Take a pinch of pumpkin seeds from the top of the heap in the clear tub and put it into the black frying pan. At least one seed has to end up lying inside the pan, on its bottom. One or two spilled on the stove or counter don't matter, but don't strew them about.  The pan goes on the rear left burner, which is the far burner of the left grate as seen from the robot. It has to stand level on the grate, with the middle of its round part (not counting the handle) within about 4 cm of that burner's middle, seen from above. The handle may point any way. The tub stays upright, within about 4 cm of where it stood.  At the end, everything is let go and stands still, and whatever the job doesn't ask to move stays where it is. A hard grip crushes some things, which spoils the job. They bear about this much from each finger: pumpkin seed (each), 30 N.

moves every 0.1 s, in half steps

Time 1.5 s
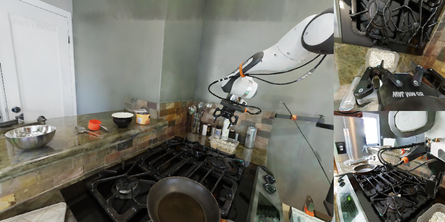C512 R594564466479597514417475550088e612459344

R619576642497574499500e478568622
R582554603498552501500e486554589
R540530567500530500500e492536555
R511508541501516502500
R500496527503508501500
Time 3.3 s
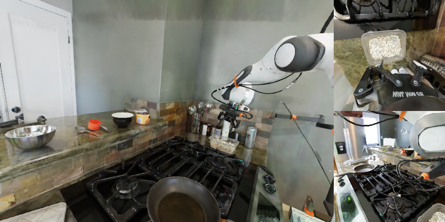C512 R608572482484597518434476571088e609467359

hold
R513516491501500502460
R527534482501500502460
R543558474500500500460
R548570465500500500460
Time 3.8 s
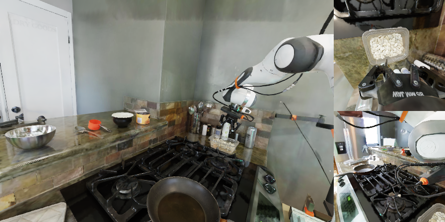C512 R611577481484597518436475572058e610468360

R545568465500498500460
R532562469500498500464
R519550475500496500474
R508542480500496500484
R504534485502496499495
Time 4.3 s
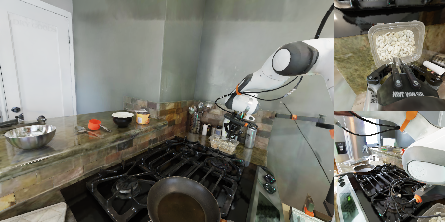C512 R617587478484597518436476573016e611470362

R505528487
R505520487
R505518487
R503518487
R503520487
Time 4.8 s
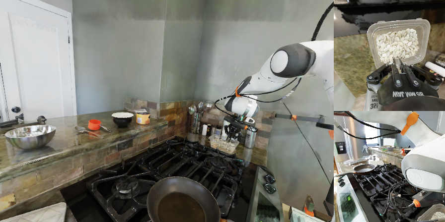C512 R617590478484597518437476573016e610471364

R501522488
R501518488
R501512488
R501506488
R501502488
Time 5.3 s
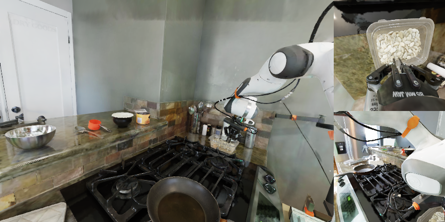C512 R617593478484597518436476573016e610472365

R501502488
R502500490
R500496491
R498494492
R498494492
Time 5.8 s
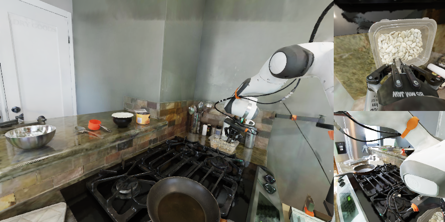C512 R618594477484597519435476572016e610471364

R497496495
R498496496
hold
hold
hold
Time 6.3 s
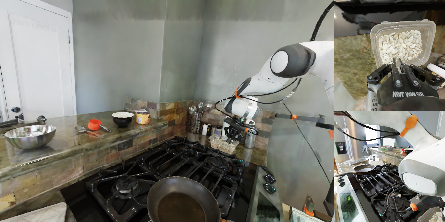C512 R617593476484597519435475572016e611471364

hold
hold
hold
hold
R501500502498500501485
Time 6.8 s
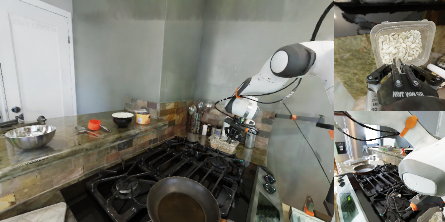C512 R617593476484597519435475572014e611471364

R501500502498500501485
R501500502498500501489
hold
hold
hold
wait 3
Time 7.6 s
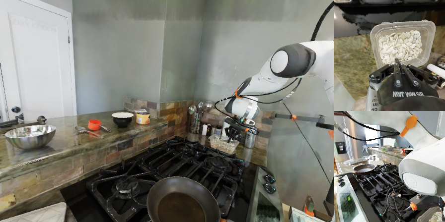C512 R617593476483597518435475572001e611471364

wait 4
R499504503
R499504503
R499504503
R499504503
hold
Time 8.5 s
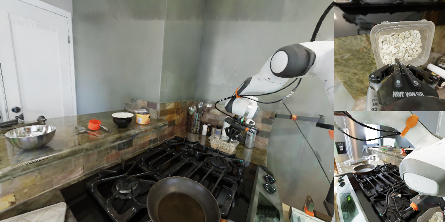C512 R617593476483597518435476572002e611471364

hold
R500484500
R500466500
R499446498
R502428495
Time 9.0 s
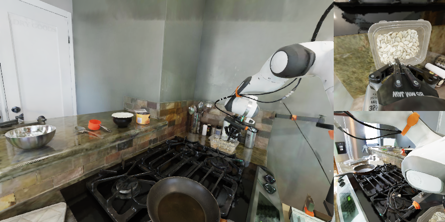C512 R617590478483597518435475572002e611471364

R502424490
R502428486
R501448484
R500470482
R500484482
